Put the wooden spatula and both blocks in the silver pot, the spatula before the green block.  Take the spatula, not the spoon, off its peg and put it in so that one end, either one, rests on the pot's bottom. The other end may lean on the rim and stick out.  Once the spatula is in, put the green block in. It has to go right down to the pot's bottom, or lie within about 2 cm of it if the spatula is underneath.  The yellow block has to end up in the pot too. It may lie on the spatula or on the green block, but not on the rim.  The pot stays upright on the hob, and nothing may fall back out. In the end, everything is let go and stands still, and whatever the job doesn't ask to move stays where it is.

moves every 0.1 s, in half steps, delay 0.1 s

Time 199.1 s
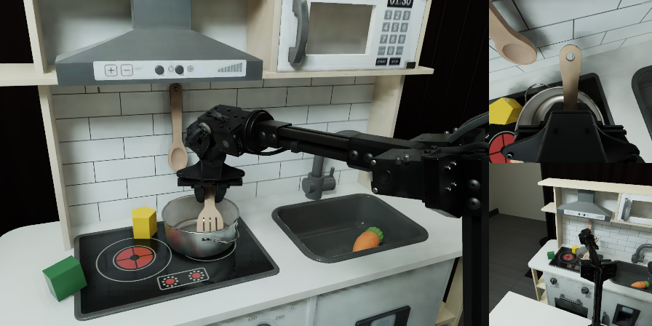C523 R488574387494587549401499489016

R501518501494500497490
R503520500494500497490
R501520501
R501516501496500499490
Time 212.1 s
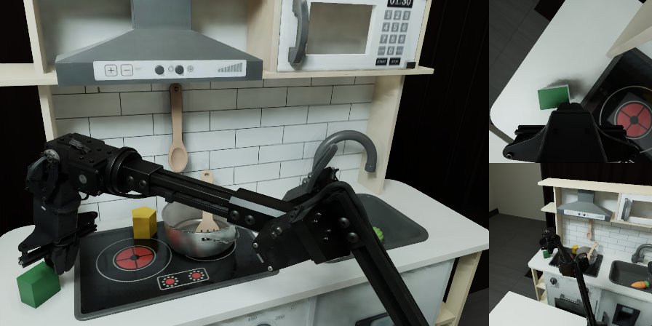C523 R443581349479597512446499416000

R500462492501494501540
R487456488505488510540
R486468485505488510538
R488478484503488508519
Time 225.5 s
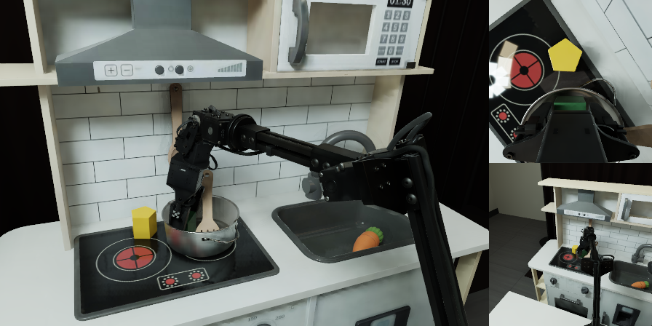C523 R478581381479598505477501403044

R500496503
R503472503509500505500
R506448503515500508500
R495438503522508512500
R482426505531514517500
R460448499522522517506
R447472496512522514506
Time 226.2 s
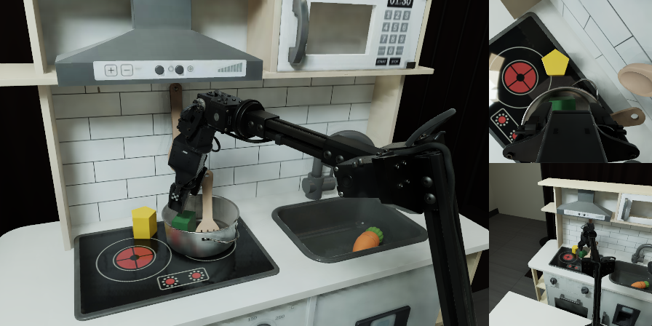C523 R477573383474595519468511406045

R446484494509516511500
R466488499506508508500
R474500499503504505500
R475500501502508507500
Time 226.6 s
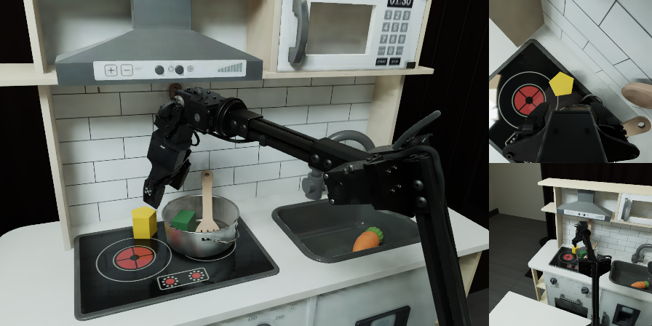C523 R470570382472592526458512410049

R475500501502506507500
R476500500502504504500
R479496503502506504500
R479498500502504504500
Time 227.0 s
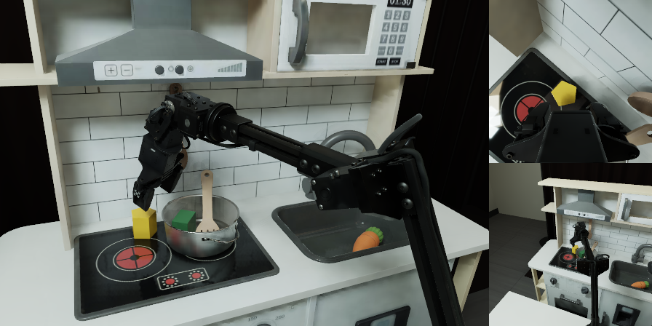C523 R466572382471592526453510412049

R480498498502504504500
R483500498502504504500
R487496499
R492492500
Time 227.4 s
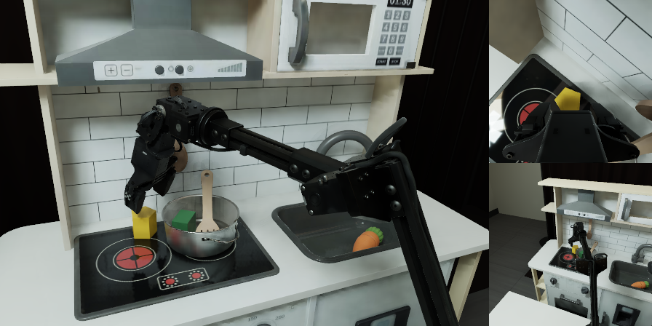C523 R463573382471592526451509414049

R496488502
R496488502
R496490502
R496488502
R496488502
R496488502
R496488502
R496488502
R496490502
R496490502
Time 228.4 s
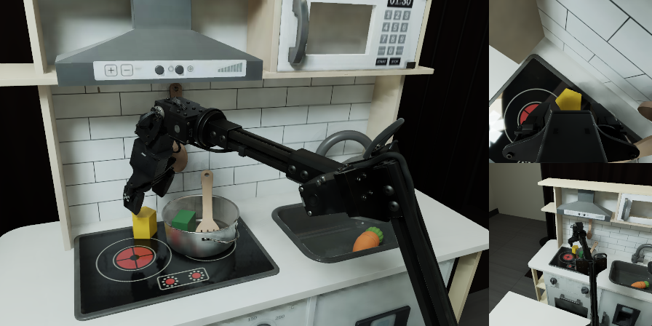C523 R463573382471592526451509414049

R497492500
R497492500
R497490500
R497492500
R497492500
R497492500
R496492502
R497492500
R497494500
R497494500
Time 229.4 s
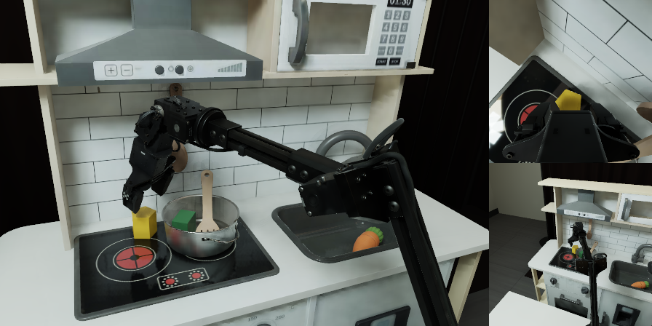C523 R463573382470592527450509414049

R499496499
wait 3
R497514503493502496500
R493530505487502494500
R496528502487500494500
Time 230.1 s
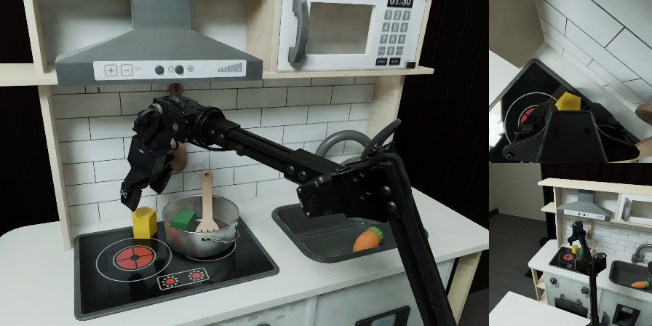C523 R462572382470591528450510414049

R499532501487500494500
R499526501486500495500
R499526501487500494500
R499522501488500495500
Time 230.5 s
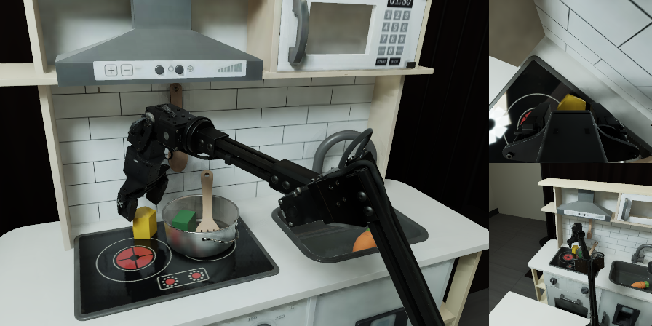C523 R461577383474594522450506413049

R500520500488500495500
R501518501490500496500
R500518503491500498500
R504512501491502498460
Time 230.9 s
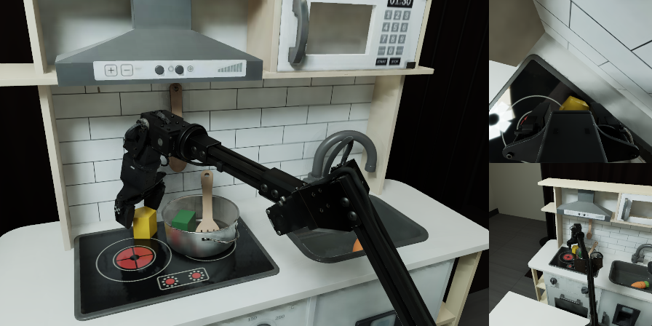C523 R459581383477596517451503413049

R503506500494500497460
R504502501496500499462
R506504503496500499462
R506502503497500500462
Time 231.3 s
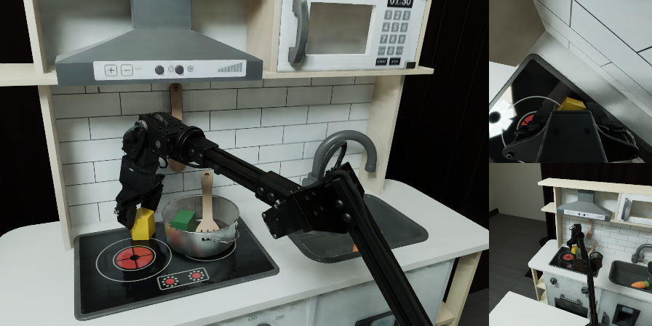C523 R459582383477596515451502413038

R506498503
R504496501
R504494501
R504496501
R506500500
R506502500
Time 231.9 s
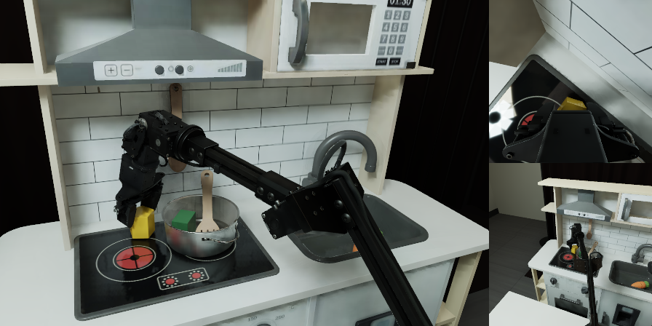C523 R459581383477596515451502413038

R506500500
R504500501
R504500501
R506500500
R506500500
R504500501
R504500501
R506500500
R506502500
R506500503
R504500501
R504500501
R507500501
R506500500
R504500501
R504500501
R506500500
R506500500
R504500501
R504500501
R506500500
R504480501505506507490
R504460504513510512490
R503448503522510517490
R504438501529508521490
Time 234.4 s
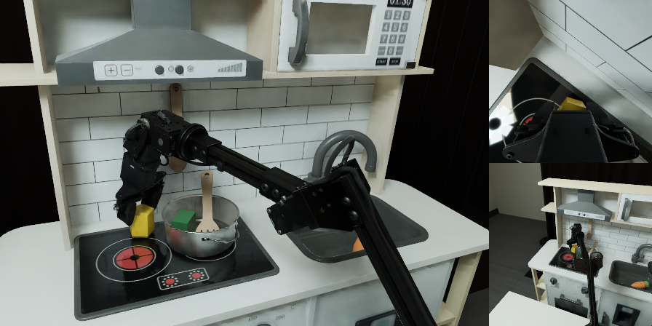C523 R459579384474594521447504415038

R515432498521516516490
R519426490511524512490
R525442487499528504490
R535466485487528494490
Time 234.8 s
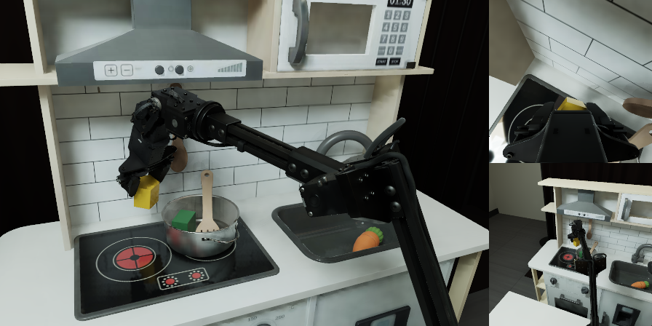C523 R461568385468587536436508424038

R538484488483528492490
R539486492484530497490
R546490490494532500490
R551490492507534504490
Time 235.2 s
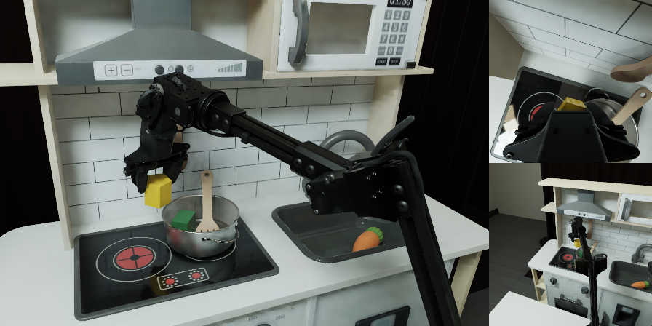C523 R468565381480592532420503440038

R552488490510534507490
R550488489510534507490
R550488489512534508490
R549492487512532508490
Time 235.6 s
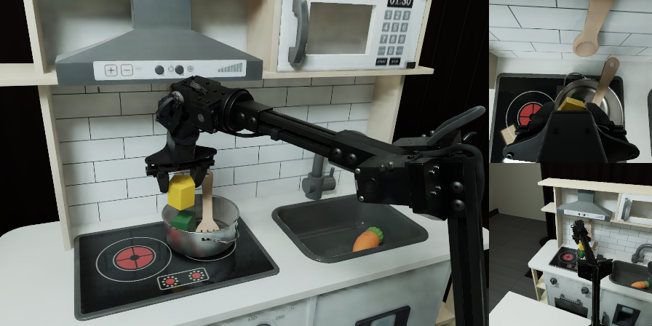C523 R478565380487589543407503464038

R549498487513532506490
R548504489515532508490
R528520490512518505490
R512526492511504502490
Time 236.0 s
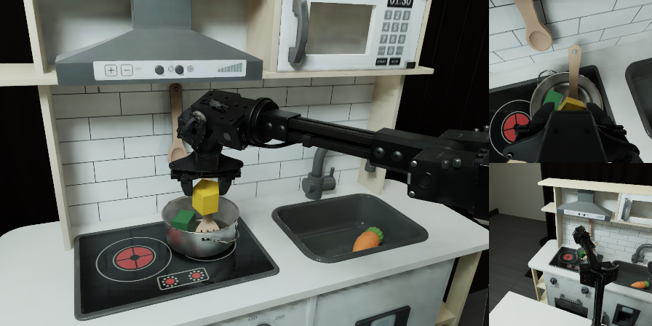C523 R487566379494584553401501488038

R505526494510500501490
R505522494507500501490
R503510497
R503508497
